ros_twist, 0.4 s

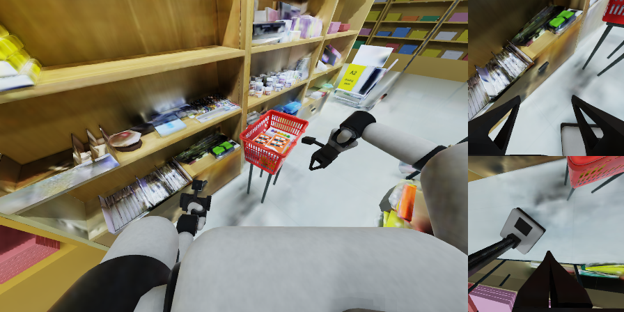R 454 -277 -335, 1 26 -97, 61 -77 -20, 0. L 400 247 -495, 75 13 -64, 0 -98 -20, 89. Base. Camera 66 60 138, 70 1 -72, 1 -100 0

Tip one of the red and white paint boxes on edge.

right_twist: {linear: {x: 0.000, y: 0.000, z: 0.000}, angular: {x: 0.00, y: 0.00, z: 0.00}}
right_gripper: {position: 0.000}
left_twist: {linear: {x: 0.000, y: 0.000, z: 0.000}, angular: {x: 0.00, y: 0.00, z: 0.00}}
left_gripper: {position: 0.089}
cmd_vel: {linear: {x: 0.041, y: -0.029}, angular: {z: 0.035}}
